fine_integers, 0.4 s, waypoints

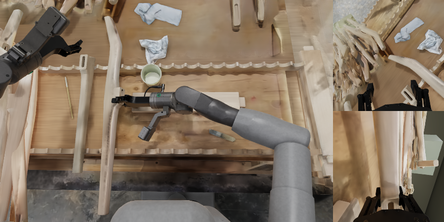R 418 219 64, 7 96 -26, -3 27 96, 29. L 535 302 315, 81 -21 -54, -52 -68 -51, 72. Camera 164 -5 824, 28 6 -96, 2 -100 -5
41812,21948,6450,281,24376,18598,2912,53531,30228,31499,-23351,11516,-13860,7203

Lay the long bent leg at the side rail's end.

41612,21943,5850,109,24404,18571,0,53554,30204,31533,-23381,11597,-13867,7240
